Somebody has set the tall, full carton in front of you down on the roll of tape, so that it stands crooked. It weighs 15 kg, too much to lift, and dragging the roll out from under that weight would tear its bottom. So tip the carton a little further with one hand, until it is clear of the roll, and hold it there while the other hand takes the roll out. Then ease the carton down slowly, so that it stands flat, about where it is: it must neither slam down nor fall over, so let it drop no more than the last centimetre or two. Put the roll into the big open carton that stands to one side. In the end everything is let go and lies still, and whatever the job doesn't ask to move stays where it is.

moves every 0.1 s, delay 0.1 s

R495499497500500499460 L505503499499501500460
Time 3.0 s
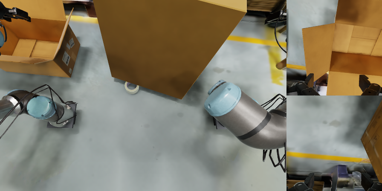C570 R658639395501589546400500503087 L357639395502588547400502501088

R490498494500500499460 L511505498499501499460
R486497490500501498460 L516508497498502499460
R483496488 L519509496498502499490
R482496487499501498460 L520510495498503498468
R481496486499501498460 L521510495498503498482
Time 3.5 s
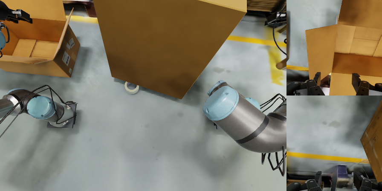C570 R655638393502589546400501503048 L361641395504589546400503503050

R480496486499501497460 L522511495498503498500
R480496486499501497460 L522511495498503498500
R480496486500501497460 L522511495498503499500
R481495486500501498470 L522510495498503499500
R481495486500501498485 L522510495498503499500
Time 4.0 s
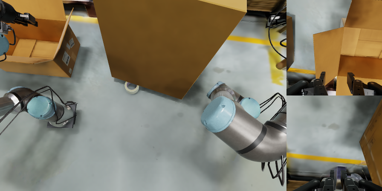C570 R649637389505589545400504504008 L367644393507590544400505506046

R481495486500501498492 L522510495498503499500
R481496485499501498495 L522510495498502499500
R481496485 L522510495498502498500
R481496485499501498500 L522510495498502498500
R481496485500501497500 L522510495498503498500
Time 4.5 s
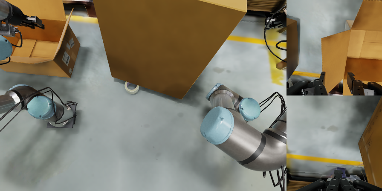C570 R643636384507589545400506505000 L374647392509590542401506508046

R481495485 L522510495498503499500
R481495485 L523510495498503499500
R481495485500500498500 L523510495498503499500
R481495485 L522510495498503499500
R482496484500500498500 L521511494498502499500
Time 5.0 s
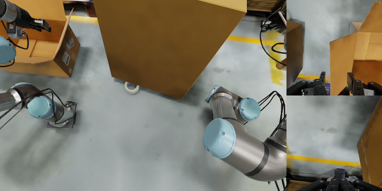C570 R638634380510589545400508506000 L380649391511591540401508511046

R482495484 L521511494498502499500
R482494484 L521511494498502499500
R482494484500500498500 L521511495498502499500
R482494484 L521511495498503498500
R482495484501500498500 L521512495498503498500
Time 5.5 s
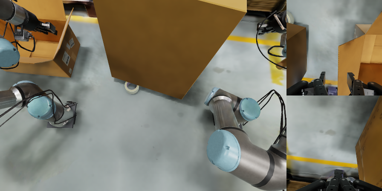C570 R633633376511589545401510506000 L386653389513592538401509513046

R482495484 L521513495498503498500
R482495484 L521513494498503499500
R482495483 L521513494498502499500
R482495483501500499500 L521514494498502499500
R482494483 L521514494498502499500
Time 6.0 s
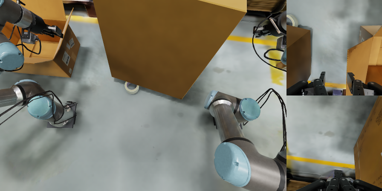C570 R627632371512588545401511506000 L392656387516592535402511516046

R483494483 L520514494498502499500
R483495483501499499500 L520515494498502499500
R483495483 L519515494498502499500
R483495483 L519516494498502499500
R483495483502499499500 L519516494498502499500
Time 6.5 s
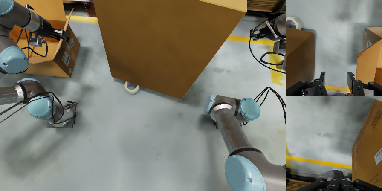C570 R622631366513588546401512505000 L398660386518593533402512518046

R483495482 L518516494498503499500
R484495482 L518517494498503499500
R484495482502499500500 L518517494498503499500
R484495482 L518517494498502499500
R484495482502498501500 L517518494498502499500
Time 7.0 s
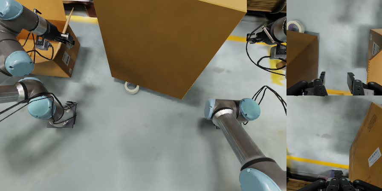C570 R617630360513587548401513504000 L404666384520593531403514520046

R484494482 L517518494498502499500
R484494482502498501500 L517518494498502499500
R484494482 L517518494498502499500
R484495481502498501500 L516518494498502499500
R485495481502498501500 L516519493
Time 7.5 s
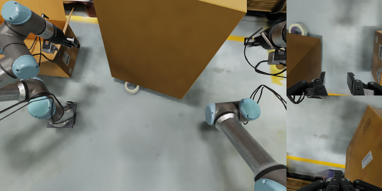C570 R612628355511586549401512503000 L409671382521594528404515522046

R485495481502497501500 L516519493498502500500
R485495482502497501500 L515519493
R485494482502497501500 L515519493498502500500
R485494482502498501500 L515519493
R484494482502498502500 L515519494498502499500
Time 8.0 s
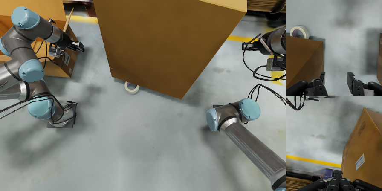C570 R608627350509586551401511500000 L413676380522594526404516523046

R484495482502498502500 L515519494
R484494482503498502500 L515520493498502499500
R484494482503497502500 L514520493
R483494483503497502500 L514520493
R483494483503497502500 L514520493499502499500
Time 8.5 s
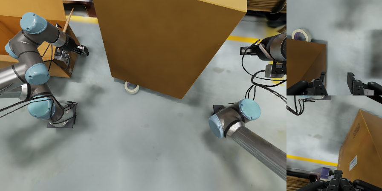C570 R603625344506584553400509498000 L418682378523594524405517525046

R482494484503498502500 L514520493
R482494485503498502500 L514520493499502499500
R481494486503498502500 L514520493
R481494487503498502500 L513520493499502499500
R480494488503498502500 L513520492
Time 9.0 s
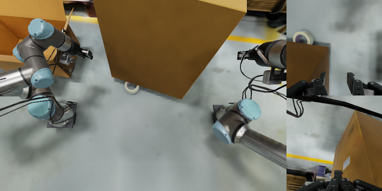C570 R597624339503583556400507496000 L422688376524594523405518526046

R479495489503498502500 L513520492
R478495490503498502500 L513520492499501500500
R478495490503498502500 L513520493
R477495491504498502500 L513520493499501500500
R477495492504499502500 L513520493
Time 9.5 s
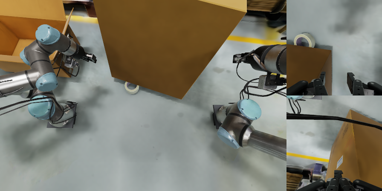C570 R591622336500581559400505494000 L426694374525594522406518527046

R476495493504499502500 L513520493500502500500
R476495494504499502500 L512520493
R476496495504499502500 L512520493
R476496496504500502500 L512520493
R476496497504500501500 L513520493
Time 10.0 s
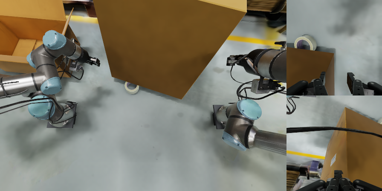C570 R584621334498578562400503493000 L430700372525594521406519529046

R476496497504500501500 L513520493500501501500
R475496498505500501500 L513520493
R475497499505500501500 L513520493
R475497500505500501500 L513520493501501501500
R475497500505500501500 L512520493
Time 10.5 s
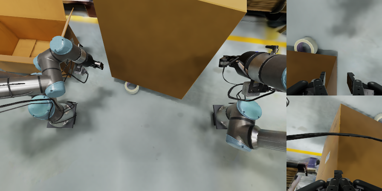C570 R578620333497576565400503493000 L434705370525595521406518530046

R475497501505501501500 L513520493
R475497502505501501500 L513520493502501501500
R475497503505501502500 L513520493
R476498504505501502500 L513520493502501501500
R476498505505501501500 L513519493503500501500
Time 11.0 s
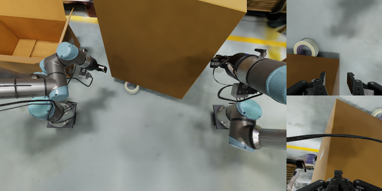C570 R571620334497572569400502494000 L438711368524595522406517531046

R476498506505501501500 L513519493503500501500
R476498506505501501500 L514519493503500501500
R476498507505501501500 L514519493503500502500
R476498508505502501500 L514519493503500502500
R476498509505502501500 L514519493503500502500
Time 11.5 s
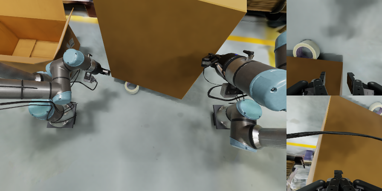C570 R564619335497569573400501495000 L442717366523594525406515531046

R477498509505502500500 L514519493504500501500
R477498509505502500500 L514518493504500501500
R478498510505502500500 L515518493504500501500
R478498511505502500500 L515517493504500501500
R478498512505502501500 L515517493504500501500
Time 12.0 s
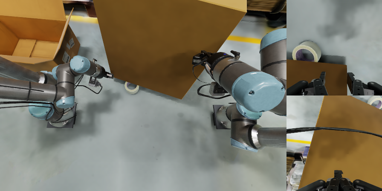C570 R557619338499565576400501497000 L446723364521594528406512532046

R478498512505502501500 L515517493504500501500
R479498513505502501500 L515517492505500501500
R479498513506502500500 L516517492505500501500
R479497514506502500500 L516517492505500501500
R480497514506502500500 L516517492505500501500
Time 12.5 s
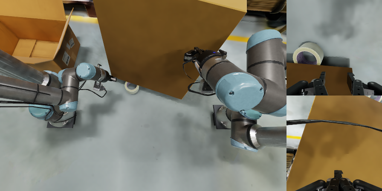C570 R550619342500560580400501500000 L451728361520592533406509532046

R480497514505503500500 L516517492506500501500
R481497515505503500500 L516516492506500501500
R481497516505503500500 L516516492506500501500
R481496516505503500500 L516516492506500501500
R482496517505503500500 L517516492506500500500
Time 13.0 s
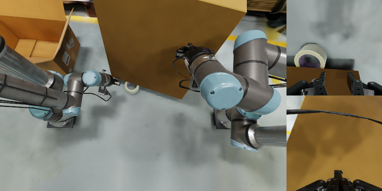C570 R545618346502556583400501502000 L455733359519591538406506533046

R482495517505502501500 L517516492506500500500
R482495517506502501500 L518515492507500500500
R483495517506502500500 L517515493507500500500
R484494517505502500500 L518515493507500501500
R486493517505502500500 L518515493506499501500
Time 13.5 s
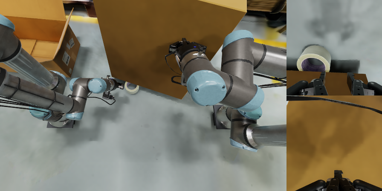C570 R539617351504552586400500504000 L460738357519588543406504533046

R487492517504502500500 L519515494506499501500
R488492517504502500500 L519515494506499501500
R493490518503502500500 L514511495505500500500
R498489519 L510507497503500500500
R501488518 L506504498
